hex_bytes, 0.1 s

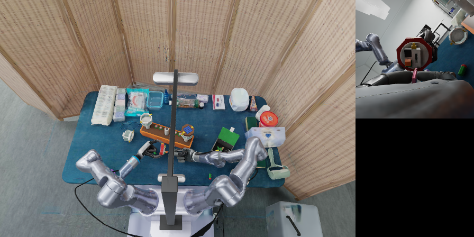R -2 1208 488, -98 -16 8, -8 79 61, 5, tips -8 104 108, -23 119 131, -28 82 85, -45 82 78, -63 85 72. L -70 1188 501, 99 -11 -8, 9 11 99, 73, tips -2 79 136, 12 145 149, 16 84 79, 34 89 74, 51 88 66. Camera 1331, 2 85 52, 100 -3 0

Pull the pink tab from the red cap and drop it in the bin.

7FB7FD801800800800FFF8008008008008008008008008008008008008008008007F98047FE800800800BC8800800800800800800800800800800800800800800800
